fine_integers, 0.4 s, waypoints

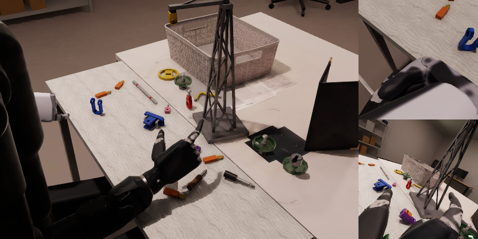R 406 -112 123, 55 83 11, 73 -53 43, 93, tips 6 68 173, 6 176 173, -12 101 122, -23 102 121, -37 101 123. L 181 248 23, 53 46 -71, 69 -73 4, 53, tips 29 98 164, 31 172 168, 30 111 106, 50 114 101, 65 118 97. Camera 47 -779 683, 39 72 -58, 88 -48 -1
40648,-11184,12336,-14100,-12264,-20021,9300,599,6789,17273,648,17635,17344,-1225,10122,12205,-2309,10169,12138,-3694,10097,12324,18060,24803,2339,-25041,-10199,-10441,5268,2919,9765,16434,3054,17153,16832,3010,11132,10633,4962,11410,10121,6533,11772,9679

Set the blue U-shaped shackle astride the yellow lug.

40648,-11184,12336,-14100,-12264,-20021,9300,600,6789,17273,648,17635,17344,-1225,10122,12205,-2309,10169,12138,-3694,10097,12324,26729,21452,4089,-25009,-8954,-11970,4907,2919,9751,16435,3054,17163,16832,3010,11132,10633,4962,11410,10121,6534,11772,9679
